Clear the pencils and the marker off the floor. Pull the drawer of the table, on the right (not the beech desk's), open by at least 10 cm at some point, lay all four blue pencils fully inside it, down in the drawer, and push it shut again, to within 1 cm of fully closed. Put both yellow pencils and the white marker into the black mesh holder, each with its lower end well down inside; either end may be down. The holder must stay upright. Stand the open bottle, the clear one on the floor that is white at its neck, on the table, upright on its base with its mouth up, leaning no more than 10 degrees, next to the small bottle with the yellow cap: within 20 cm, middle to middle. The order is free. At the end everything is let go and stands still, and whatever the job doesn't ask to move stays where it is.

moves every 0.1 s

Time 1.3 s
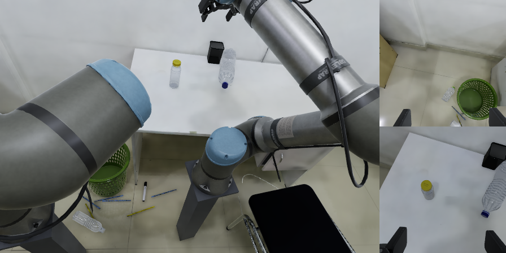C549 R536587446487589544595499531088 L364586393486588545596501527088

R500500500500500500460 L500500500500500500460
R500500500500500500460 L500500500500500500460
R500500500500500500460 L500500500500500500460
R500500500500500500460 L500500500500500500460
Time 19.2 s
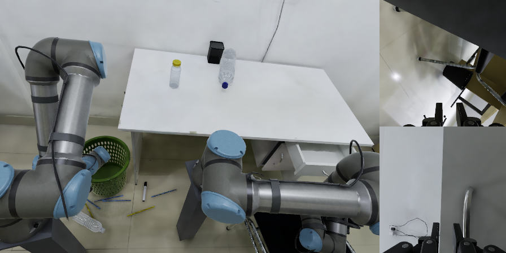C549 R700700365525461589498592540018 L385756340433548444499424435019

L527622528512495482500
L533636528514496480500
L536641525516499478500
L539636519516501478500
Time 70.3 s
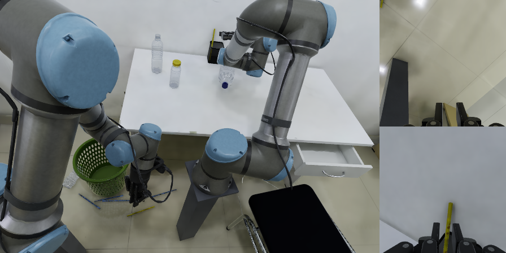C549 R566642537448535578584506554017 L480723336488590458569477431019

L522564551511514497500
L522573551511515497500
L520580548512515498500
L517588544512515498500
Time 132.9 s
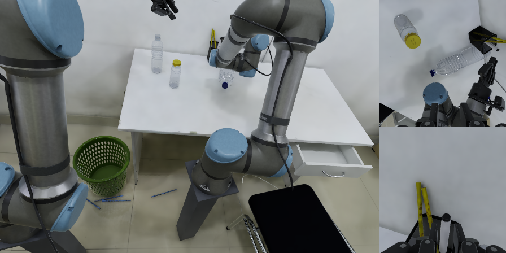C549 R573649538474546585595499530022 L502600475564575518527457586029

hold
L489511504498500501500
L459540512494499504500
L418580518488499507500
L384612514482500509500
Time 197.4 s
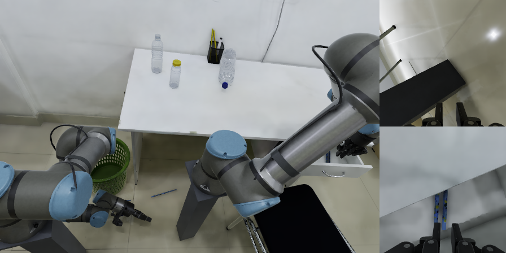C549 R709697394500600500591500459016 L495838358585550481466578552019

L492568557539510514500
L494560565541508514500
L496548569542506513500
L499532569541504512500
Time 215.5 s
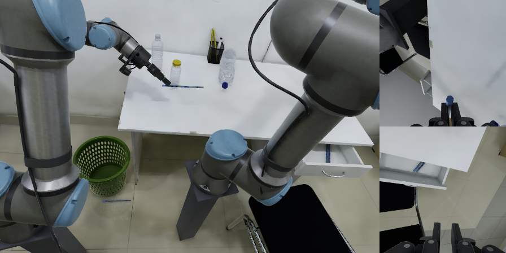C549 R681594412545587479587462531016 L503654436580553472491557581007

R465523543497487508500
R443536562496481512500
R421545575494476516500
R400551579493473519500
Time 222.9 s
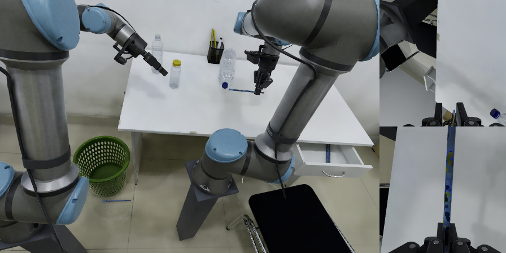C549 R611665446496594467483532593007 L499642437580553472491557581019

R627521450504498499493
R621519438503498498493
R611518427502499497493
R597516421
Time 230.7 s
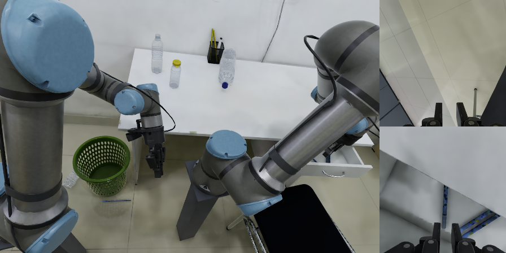C549 R692697393499600500588501547016 L501691349521572434532558574019

L448538402503530510500
L436534408503530510500
L442529418502527509500
L446520442502522507500
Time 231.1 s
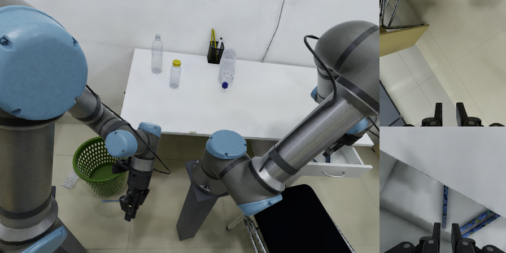C549 R692697393499600500588501547016 L479704314485575436551562560019

L452514455502519506500
L450513454502520506500
L478505482501509503500
L494501496
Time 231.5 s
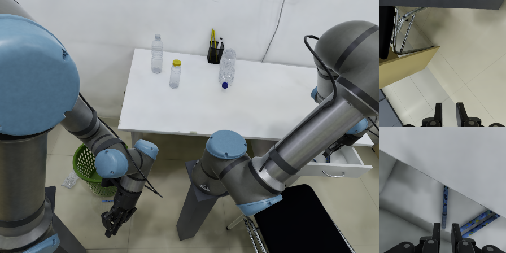C549 R692697393499600500588501547016 L466707302470575441558564551019

hold
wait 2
L499502501500501500500
L497505506499504501500
L494511514498508502500
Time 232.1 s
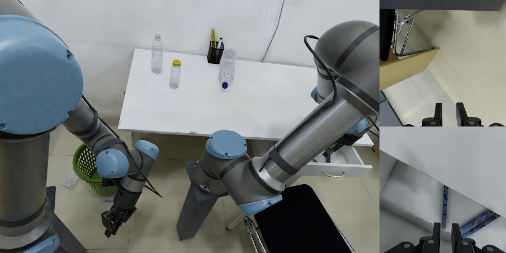C549 R692697393500600500588501547016 L465708304467574442559564549019

L491518522497513503500
L488525528495517504500
L485531534493521506500
L481537539491525507500
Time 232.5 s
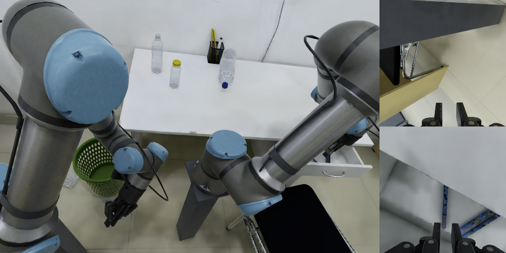C549 R692697393500600500588501547016 L461718314451568446564570531019

L478544542489528507500
L475550544486530507500
L472556545482531508500
L468561545479532509500
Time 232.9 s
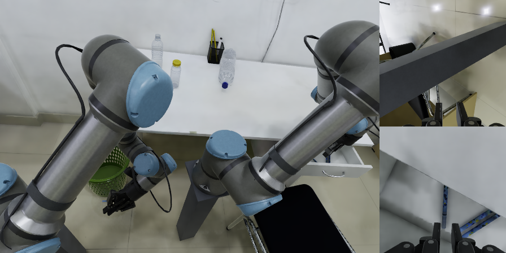C549 R692697393500600500588501547016 L452736331427554458561579493019

L465566543477532510500
L463569539475532511500
L461572535472532511500
L460573530470531511500
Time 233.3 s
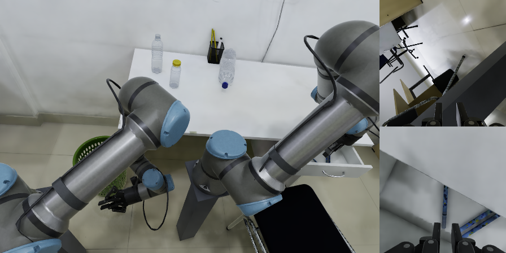C549 R692697393500600500588501547016 L440758344409535476542577452019

L458574524469529512500
L458572518470527513500
L458570512470525513500
L460565507471522512500
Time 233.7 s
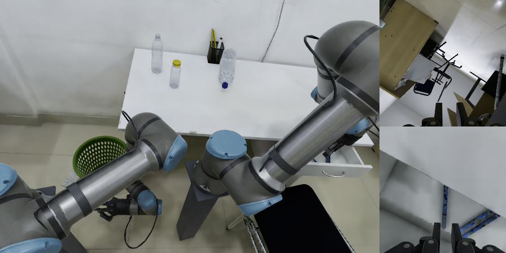C549 R692697393500600500588501547016 L424787352401513503504552415019

L461560501473520512500
L464553498476517511500
L468546495479515510500
L474536495483512508500
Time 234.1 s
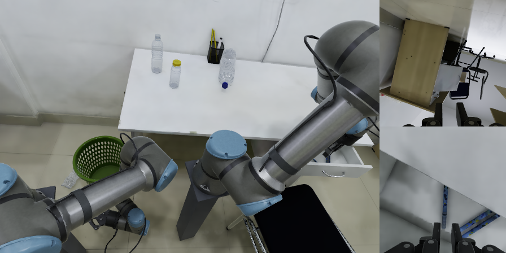C549 R692697393500600500588501547016 L411806352402503522479524405019

L481527495487509506500
L488516496492505504500
L495507497496502502500
L498502499
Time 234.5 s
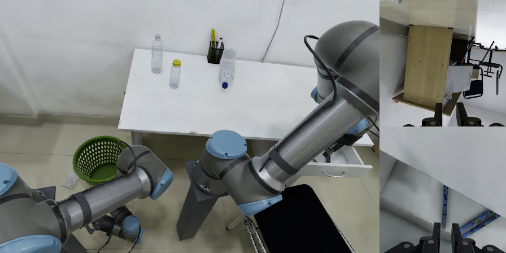C549 R692697393500600500588501547016 L407811351404501528473514405019

hold
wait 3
L502505501500499499500
L511518507501496496500
L524537516501492491500
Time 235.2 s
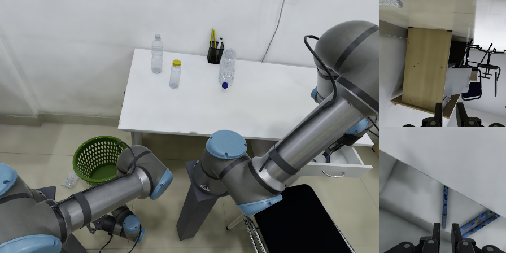C549 R692697393500600500588501547016 L410815352403504525476515404019

L538555527501488485500
L550566538500487481500
L560571549500487477500
L568570557499489474500
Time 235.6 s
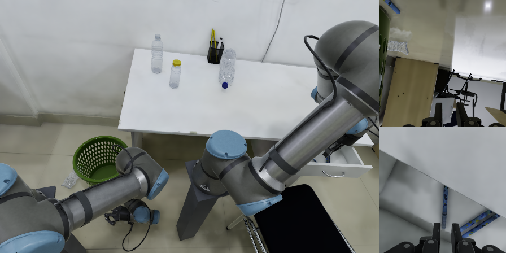C549 R692697393500600500588501547016 L428839367405528510495518402019

L571563563499492472500
L570552565499495473500
L563539562500498476500
L551526551500499481500
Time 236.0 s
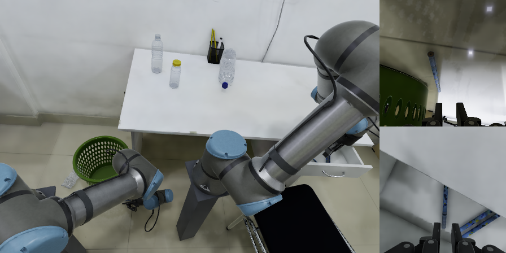C549 R692697393500600500588501547016 L451855387416555504506517402019

L533514533501500488500
L514506515500500495500
L503502503
hold
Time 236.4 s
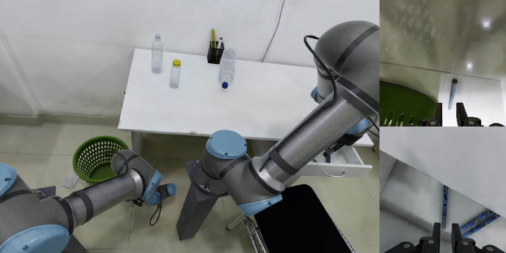C549 R692697393500600500588501547016 L459859395423563504508517402019

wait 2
L498503499499500500500
L497505499497500499500
L497507499496500499500
L498504500
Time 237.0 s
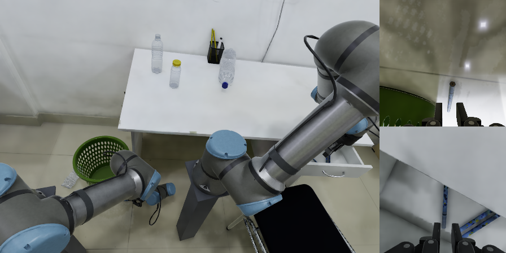C549 R692697393500600500588501547016 L458861395423564502508513401019

L498504500498500500500
L497504499497500500500
L498505499496500500500
L498504499497500500500
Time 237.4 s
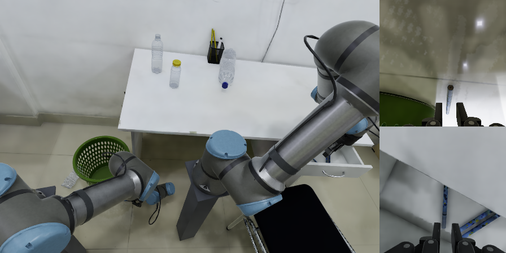C549 R692697393500600500588501547016 L457862395423564500508510401019

L498504500498499500500
L497503500498499500500
L498503500497500500500
L498503500
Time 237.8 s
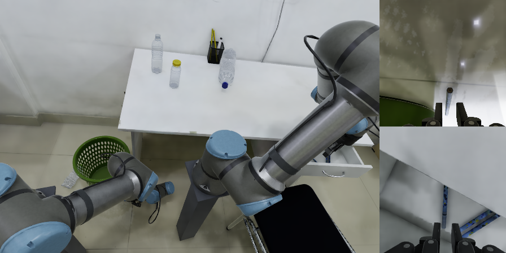C549 R692697393500600500588501547016 L457863395423564498509507401019

L499503500498500499500
L498503500498500499500
L499502500
L500501502498500500500
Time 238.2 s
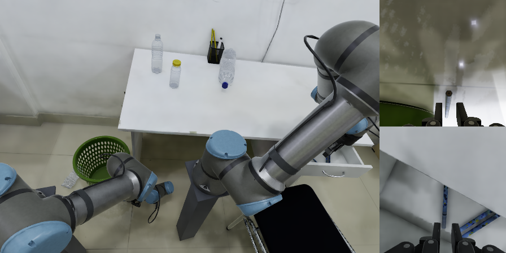C549 R692697393500600500588501547016 L456864394424564496508505400019

L499502501
L498502500498500500500
L498502500498500500500
L498502500
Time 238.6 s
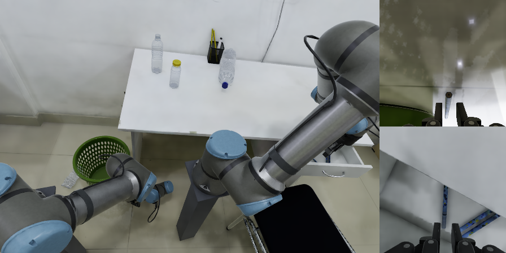C549 R692697393500600500588501547016 L456865394423564495509502400019

L499503500498500500500
L499503500498500499500
hold
hold
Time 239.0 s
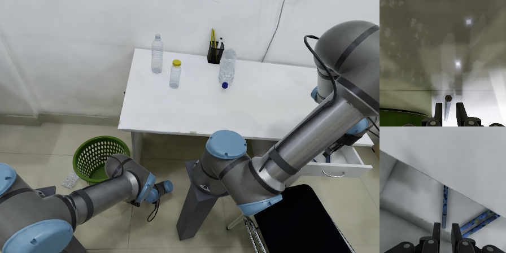C549 R692697393500600500588501547016 L455866394424564493509500400019

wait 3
L500500501
L499501501
L499502501
L499503501
L499503499500500501481
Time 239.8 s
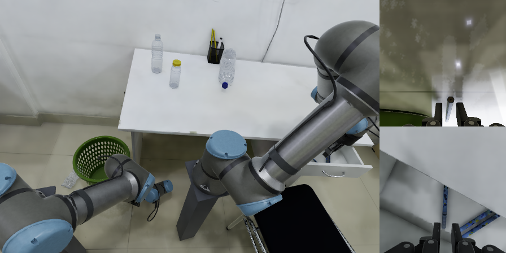C549 R692697393500600500588501547016 L455866395424565493509500400019

L499502499500500501481
L499501499500500500483
L499500499500500500494
L500500499499500500494
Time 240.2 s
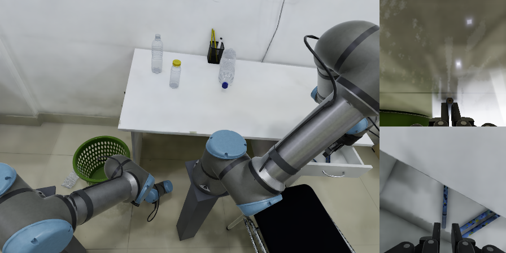C549 R692697393500600500588501547016 L455866395424564494509500400007

L500500499499500500494
hold
L499501498
hold
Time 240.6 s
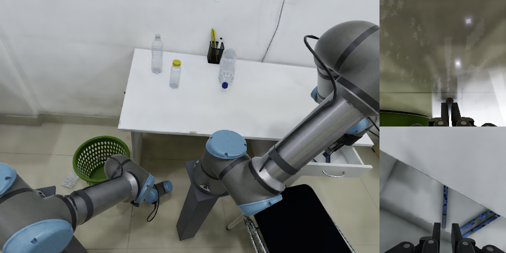C549 R692697393500600500588501547016 L455867394424564493508500400007

L500500500
L499500498
hold
L497496499
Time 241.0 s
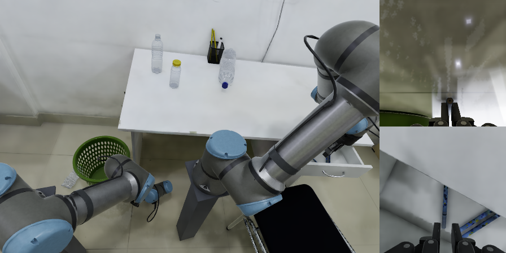C549 R692697393500600500588501547016 L454867394424564493508500400007

L497496499
L498497500
L502499503
L501499502
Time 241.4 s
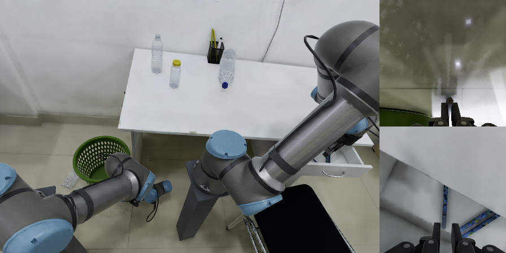C549 R692697393500600500588501547016 L454866394424564493509500400007

hold
hold
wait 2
L501497501502500500494
L501494501505500501494
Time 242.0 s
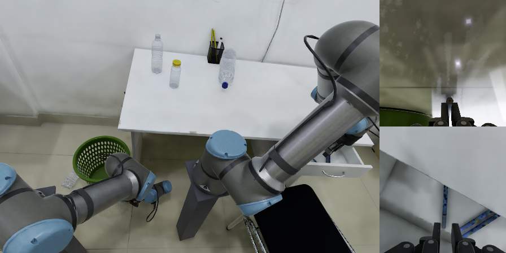C549 R692697393500600500588501547016 L453865394424564494509501400007

L501491500509500501494
L501489500510500501494
L501488500510500501494
L501488501510500501494
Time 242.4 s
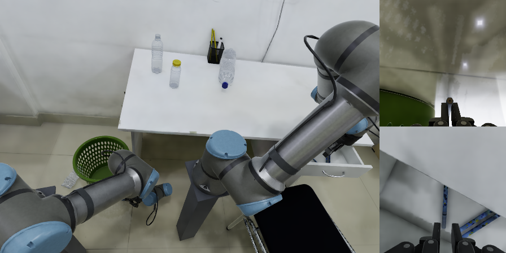C549 R692697393500600500588501547016 L453862394423563501509512401007

L501493500507500501494
L501497500503500500494
hold
hold
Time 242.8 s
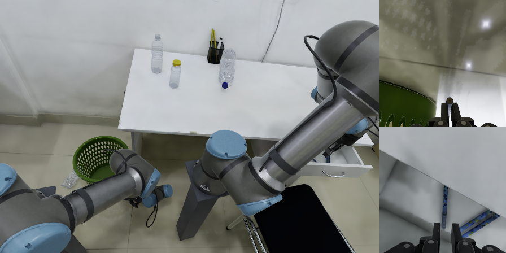C549 R692697393500600500588501547016 L454860394422563504508516402007

hold
hold
L501497493504502500494
L503490477511505499494
L503480462517508497494
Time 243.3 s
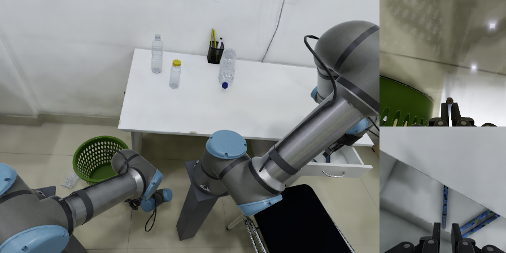C549 R692697393500600500588501547016 L454858389423563512505524403007

L502479464515507497494
L501486481508504498494
L501496495
hold
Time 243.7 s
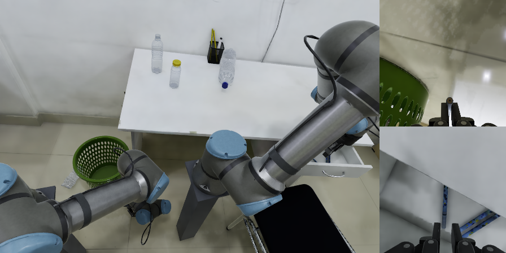C549 R692697393500600500588501547016 L454854382426563522501534406007

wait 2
L501498499499499500494
L503492495496498500494
L507483489492496499494
L510472481488495499494
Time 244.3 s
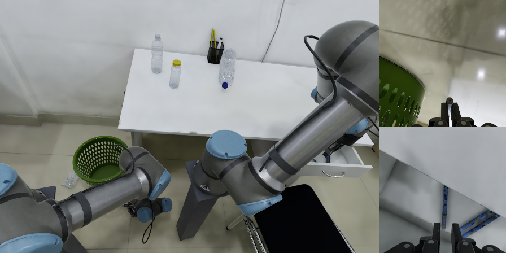C549 R692697393500600500588501547016 L456850379425565515504528404007

L512460473485493499494
L512447463482491499494
L512434454479488499494
L511420444477486499494
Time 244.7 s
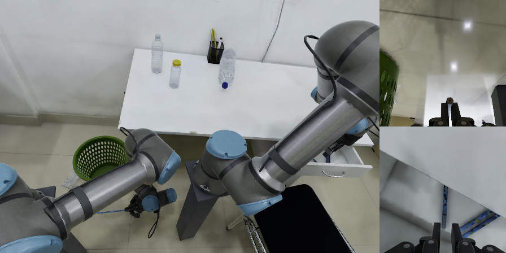C549 R692697393500600500588501547016 L459834367426567495514508401007

L509407434476484499494
L506395425476483500494
L503385418476481500494
L500379414477481501494
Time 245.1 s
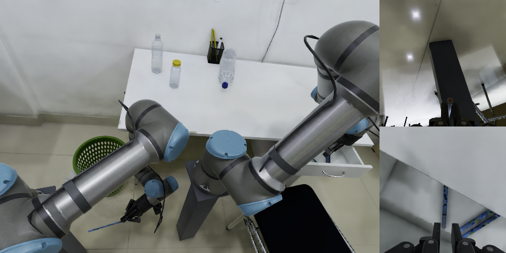C549 R692697393500600500588501547016 L461792337432558455538476411007

L498376412478480502494
L496378412479480503494
L494382414481480504494
L493391419483481504494
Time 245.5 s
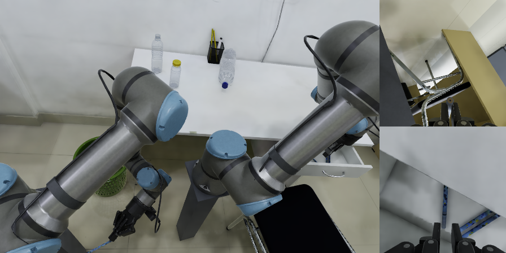C549 R692697393500600500588501547016 L459748305445540427559457432007

L493402427485483504494
L493417437487485503494
L494433448490487503494
L495451462493490503494
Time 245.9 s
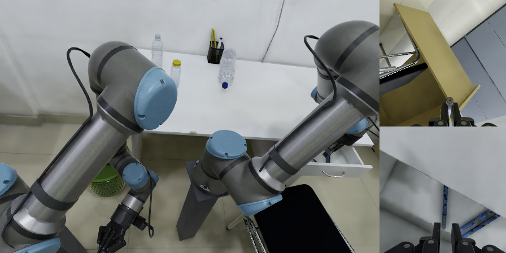C549 R692697393500600500588501547016 L457719283459525413572451452007

L497470477496494502494
L499487490
L500497498
hold
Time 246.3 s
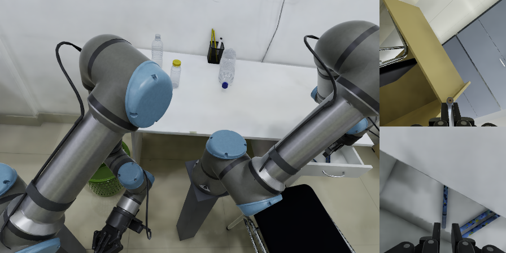C549 R692697393500600500588501547016 L456714279462523411575451455007

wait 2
L506497508501498501494
L520489530504494502494
L536475561509487504494
L544457591513481506494
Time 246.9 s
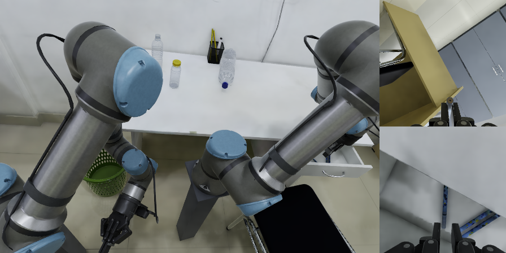C549 R692697393500600500588501547016 L464708293470528409580456460007

L539439609515477508494
L526424616515475510494
L509416610515474511494
L495416593513475511494
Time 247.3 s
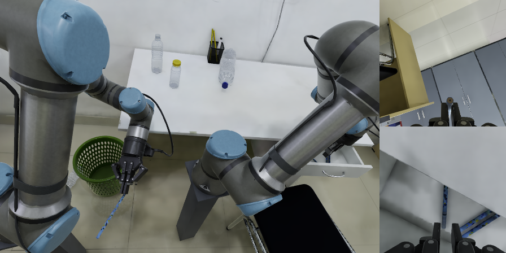C549 R692697393500600500588501547016 L473685328491541409593470478007

L488428568510480509494
L489452541506487506494
L494478517503494503494
L498495504
